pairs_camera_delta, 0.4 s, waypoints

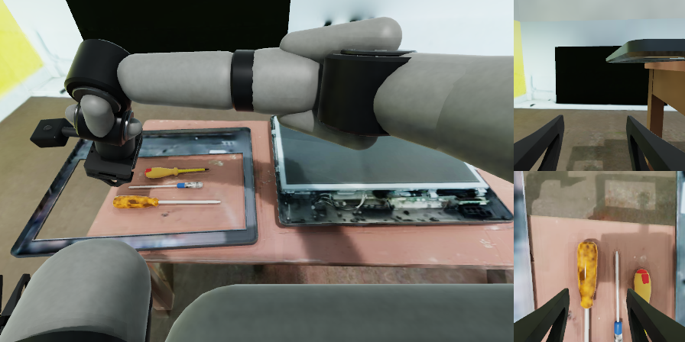R -268 2 490, -39 49 78, -2 -85 52, 47. L -503 224 519, -5 -92 39, 100 -3 5, 51. Base. Camera 482, 1 -67 -74

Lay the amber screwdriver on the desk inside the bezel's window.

R: position x=+1 y=-17 z=-16 rotation rx=+0.2 ry=+0.2 rz=-0.1 grip=+1 | L: position x=+0 y=+0 z=+0 grip=+1
